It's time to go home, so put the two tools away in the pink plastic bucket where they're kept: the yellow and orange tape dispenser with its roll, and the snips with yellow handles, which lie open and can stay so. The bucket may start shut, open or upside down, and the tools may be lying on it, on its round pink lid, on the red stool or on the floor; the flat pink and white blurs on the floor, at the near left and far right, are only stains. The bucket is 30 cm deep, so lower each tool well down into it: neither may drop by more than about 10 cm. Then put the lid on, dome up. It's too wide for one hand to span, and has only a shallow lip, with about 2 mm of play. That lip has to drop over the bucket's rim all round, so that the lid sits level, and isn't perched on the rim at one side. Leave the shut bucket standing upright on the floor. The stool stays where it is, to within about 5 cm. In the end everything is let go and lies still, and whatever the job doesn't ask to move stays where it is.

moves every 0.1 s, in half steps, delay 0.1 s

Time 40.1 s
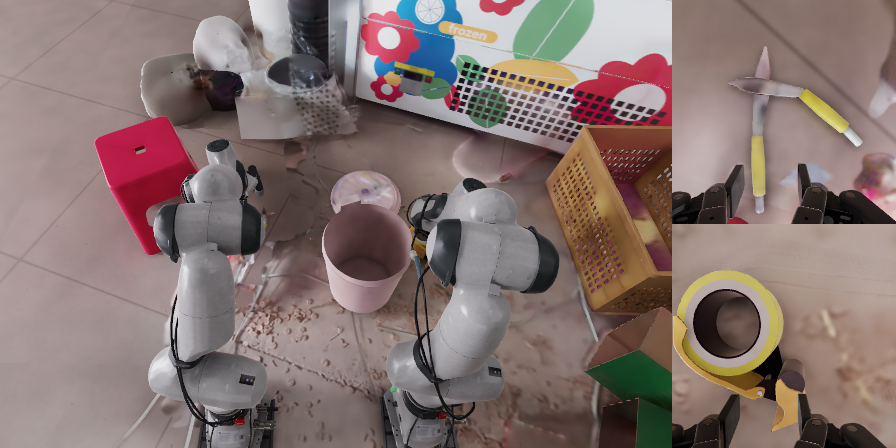C557 R589794422495600505590507457050e568649334 L418801460504600499535498406047e436671361

R512512512491502491500 L483506510500496509500
R518508505495498494500 L484504508502496508500
R516504501496496495500 L485504507501496506500
R513502500497494495500 L490504507501496506500
R509502500498494496500 L494504505
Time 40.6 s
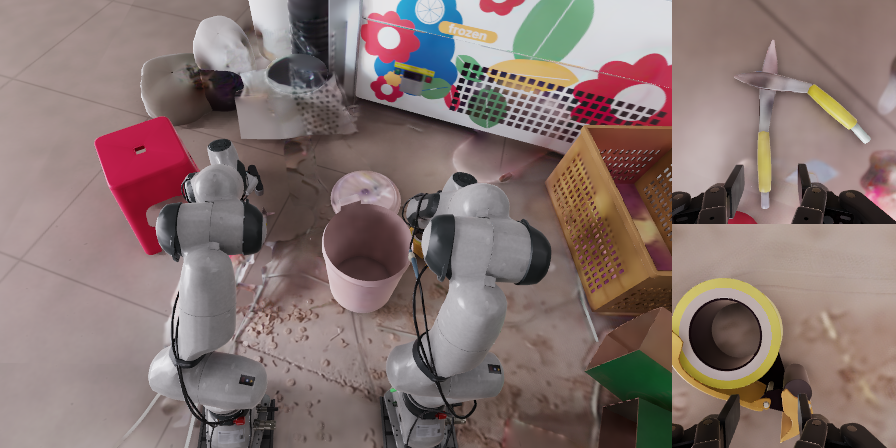C557 R589795424498600501588502453050e567651338 L416802461501600499536499407047e436672362

R504502500498494496500 L497502503
hold
hold
hold
hold
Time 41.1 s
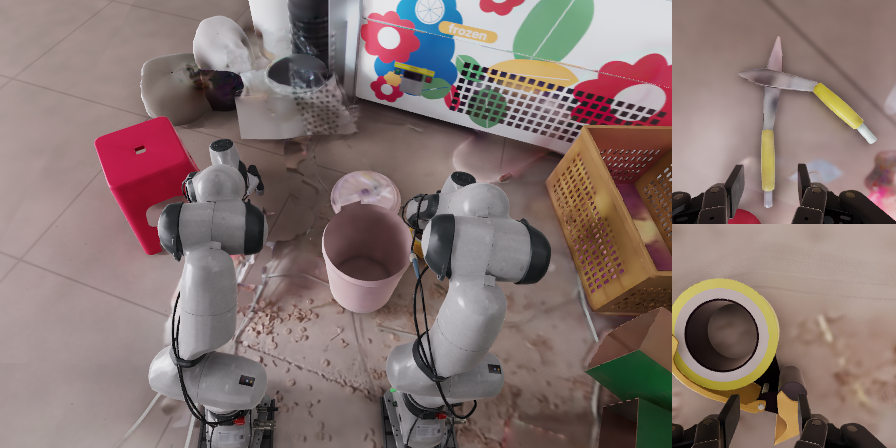C557 R590795424500600500590500456050e567651339 L416802461499600500537500407047e437673362

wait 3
R508502516500502500500 L503508503
R515504533500504500500 L508518507499502498500
R526512556500506500500 L513538514499504498500
R531518572498508501500 L516556519
R525520559499506503500 L516550519
R517538545499506503500 L512550516
